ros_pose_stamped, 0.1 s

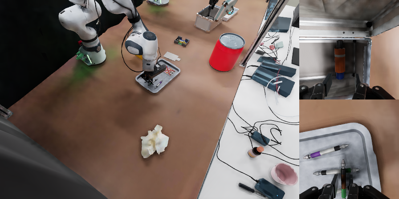R 465 -506 25, 0 1 -100, -36 -93 -1, 23. L 560 346 171, -5 -22 -97, -21 -95 23, 45. Camera 841 -1129 868, -29 48 -83, 86 52 0
right_pose: {position: {x: 0.4647, y: -0.5058, z: 0.0246}, orientation: {x: -0.983, y: 0.183, z: 0.001, w: 0.004}}
right_gripper: {position: 0.0234}
left_pose: {position: {x: 0.5602, y: 0.3462, z: 0.1705}, orientation: {x: 0.988, y: -0.107, z: -0.011, w: 0.113}}
left_gripper: {position: 0.0452}

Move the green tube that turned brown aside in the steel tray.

right_gripper: {position: 0.0214}
left_pose: {position: {x: 0.5605, y: 0.3463, z: 0.1706}, orientation: {x: 0.988, y: -0.106, z: -0.011, w: 0.113}}
left_gripper: {position: 0.0457}
